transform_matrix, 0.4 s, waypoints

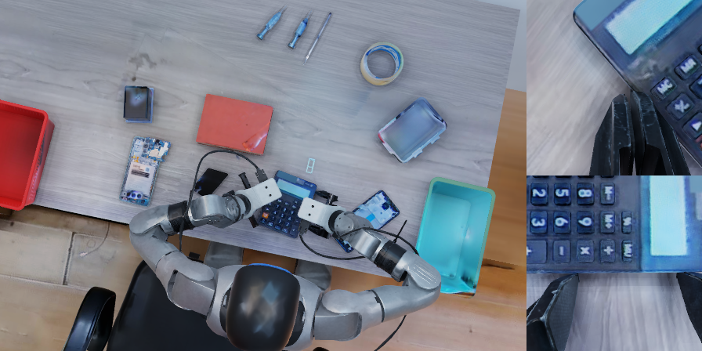R 199 -75 16, 16 52 -84, 98 -18 7, 66. L 213 43 12, 35 -42 -84, -79 -61 -3, 0. Camera 177 39 1498, 5 1 -100, 20 -98 0
right matrix: 0.114 0.981 0.160 0.199 0.836 -0.181 0.517 -0.075 0.536 0.075 -0.841 0.016; gripper: 0.066
left matrix: 0.497 -0.793 0.353 0.213 -0.673 -0.609 -0.420 0.043 0.548 -0.029 -0.836 0.012; gripper: 0.000

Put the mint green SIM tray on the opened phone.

right matrix: 0.088 0.985 0.151 0.193 0.819 -0.158 0.551 -0.082 0.566 0.076 -0.821 0.024; gripper: 0.065
left matrix: 0.478 -0.812 0.335 0.210 -0.660 -0.584 -0.473 0.045 0.579 0.005 -0.815 0.023
